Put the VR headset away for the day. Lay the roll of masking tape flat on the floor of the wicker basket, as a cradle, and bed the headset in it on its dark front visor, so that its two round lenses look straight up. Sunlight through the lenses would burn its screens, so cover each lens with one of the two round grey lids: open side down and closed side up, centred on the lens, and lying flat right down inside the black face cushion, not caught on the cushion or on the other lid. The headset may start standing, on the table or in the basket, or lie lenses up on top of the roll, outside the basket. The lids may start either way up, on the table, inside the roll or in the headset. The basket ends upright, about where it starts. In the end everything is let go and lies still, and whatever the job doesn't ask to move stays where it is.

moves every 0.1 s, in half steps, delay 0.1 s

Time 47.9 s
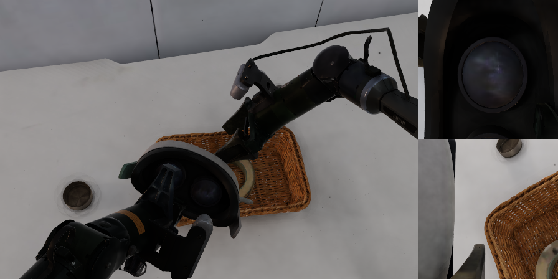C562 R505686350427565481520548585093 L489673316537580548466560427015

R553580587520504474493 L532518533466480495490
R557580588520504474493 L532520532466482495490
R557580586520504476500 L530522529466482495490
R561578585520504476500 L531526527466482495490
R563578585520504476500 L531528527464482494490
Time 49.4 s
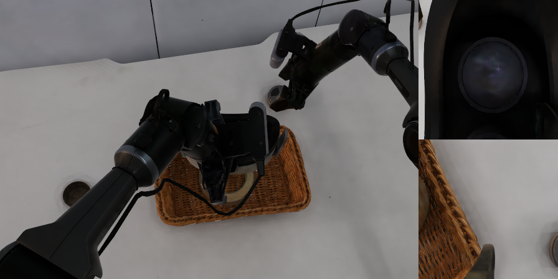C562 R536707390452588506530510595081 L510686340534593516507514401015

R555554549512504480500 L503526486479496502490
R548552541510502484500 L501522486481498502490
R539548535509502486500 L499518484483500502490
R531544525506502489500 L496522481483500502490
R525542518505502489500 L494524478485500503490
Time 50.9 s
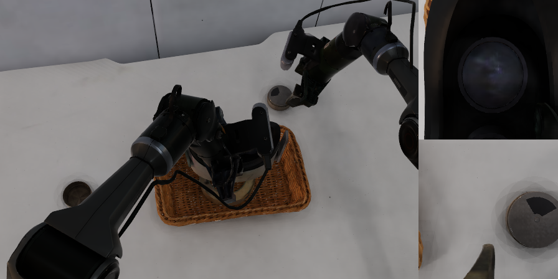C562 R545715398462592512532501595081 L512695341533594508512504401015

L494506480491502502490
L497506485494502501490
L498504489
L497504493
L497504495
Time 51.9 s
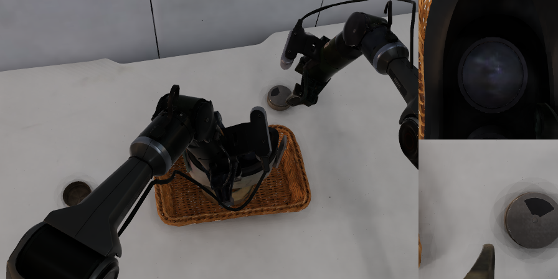C562 R545715398462592513532500595081 L512696339533594503512500401015

R491522502 L500516500
R484538507 L498532500
R479548510 L498538502
R482536506 L501528506
R479528504 L502526509
R479522504 L502526509
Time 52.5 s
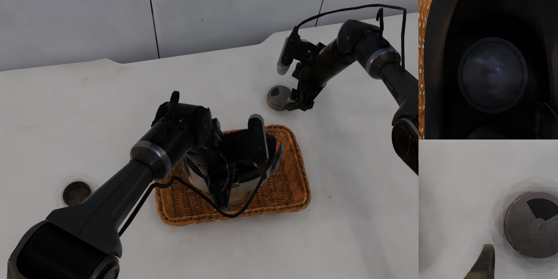C562 R544722399463592512532501595081 L511700338533594502511499401015

R481520504 L501526506
R483520502 L501526504
R483518502 L501524504
R483518502 L501518504
R484516501 L501512506
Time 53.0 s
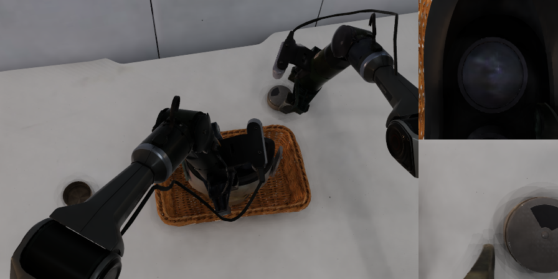C562 R543726400463592512532501595081 L511704338533594503511499401015

R484516501 L501508506
R484512501 L501506504
R486506499 L501506504
R486502499 L503506505
R488500499 L501506504
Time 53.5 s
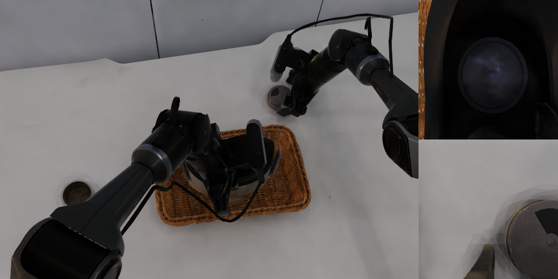C562 R542729400463592512532500595081 L511705338533594503511499401015

R488500499 L502504502
R488500499
R490500500
R492500498
hold
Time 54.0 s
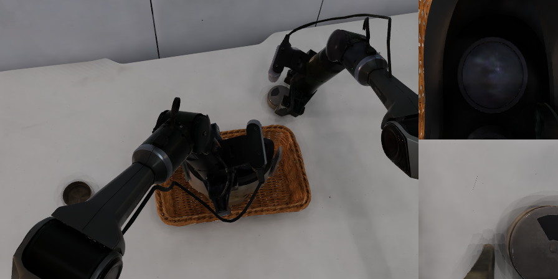C562 R541729400462592512532500595081 L511705338533594503511499401015

hold
hold
hold
R500500498500500500460 L498500500500500502514
R502500500500500500460 L498502498498500502511
R502500498500500500460 L497502497498500502508
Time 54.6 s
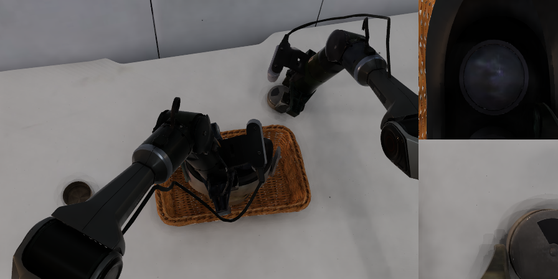C562 R540729400462592513532500595061 L511705339534594505512501401021

R502500498500500500460 L494508490
R502500500500500500460 L485486486495500505500
R502498500500500500460 L476460487495500503500
L466438488495496503500
L453436490493494503500
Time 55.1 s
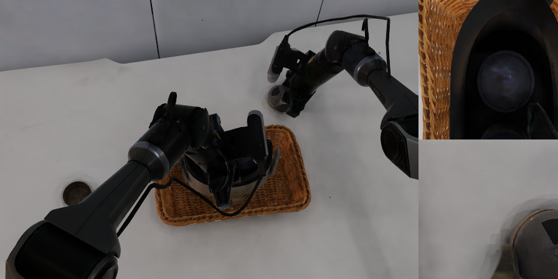C562 R540729400462592513532500595056 L511698341536593508512504401025

L458462487493494505500
L451468489493492505500
L444466492493488503500
L444470492493488503500
L431476495493484503500
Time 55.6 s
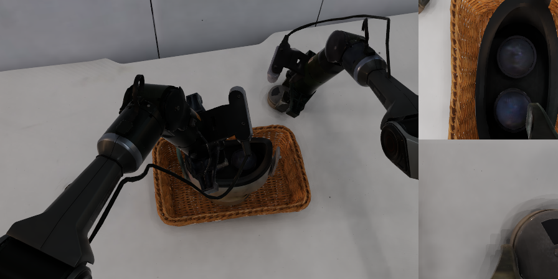C562 R540729400462592513532500595056 L504683343538591514518507402025

L424486494491482502500
L428496491489482502500
L423512487487480501500
L417522486485476501500
L421528487485476503500
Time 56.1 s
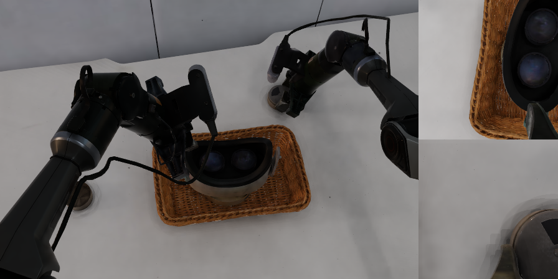C562 R540729400462592513532500595056 L490675346538590521530510405025

L419536488485474503500
L417542486483474502500
L412550483483474502500
L411552478481472502500
L413552475483472502500
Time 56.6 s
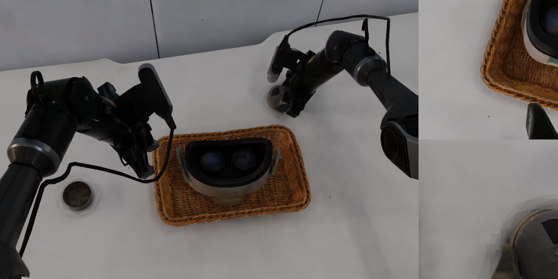C562 R540729400462592513532500595056 L473678346534591525547507412025

L414552473484472501500
L418558472484472501500
L420564470484472501500
L429566468484474499500
L436574466484476499500
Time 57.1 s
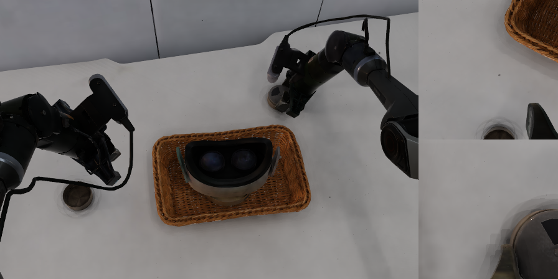C562 R540729400462592513532500595056 L456684345528592527563504422025

L440580464486478499500
L448578466488482499500
L453586463488484499500
L457592462488486499500
L463594461486486499500
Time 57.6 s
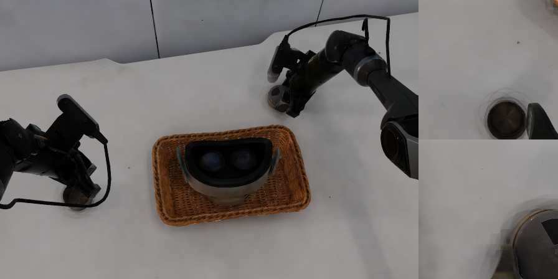C562 R540729400462592513532500595056 L444695342524592531574503433025

L477578464486492499500
L483570464486494499500
L486566462486494499500
L486566460486494499500
L488562461486494497500
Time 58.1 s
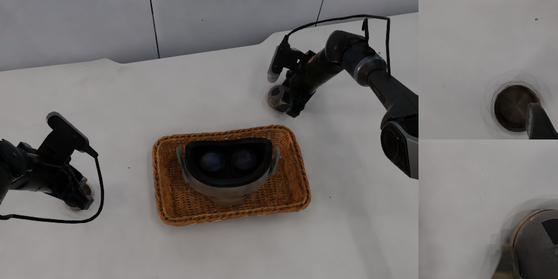C562 R540729400462592513532500595056 L438704340521592532579504438025

L492556463486496497500
L494552464486496497500
L496550464484498497500
L498548463484498497500
L498548463484498497500
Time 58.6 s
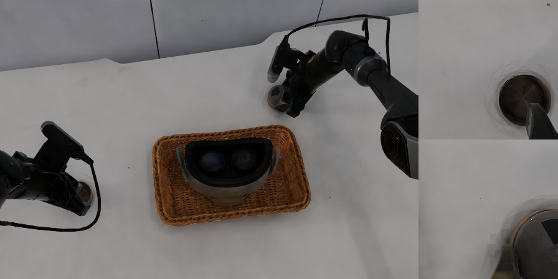C562 R540729400462592513532500595056 L435708338519592533581504441025

L500548461484498497500
L502542464486498497500
L506538464486500497500
L507534467486500497500
L507532469484502497500
